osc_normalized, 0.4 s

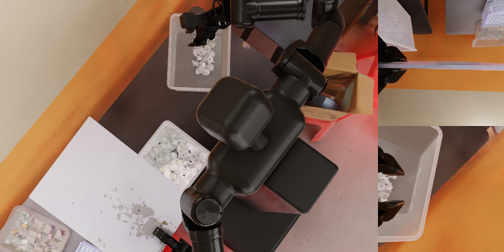R 399 -243 187, 34 39 -85, 74 -68 -1, 44. L 58 381 188, 100 3 3, -3 0 100, 9. Camera 28 244 2018, 9 -12 -99, -79 -62 0

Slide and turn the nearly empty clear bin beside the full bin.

[0.083, -0.271, -0.012, -0.017, 0.004, -0.130, 0.18, 0.000, 0.000, 0.000, 0.000, 0.000, 0.000, 1.00]
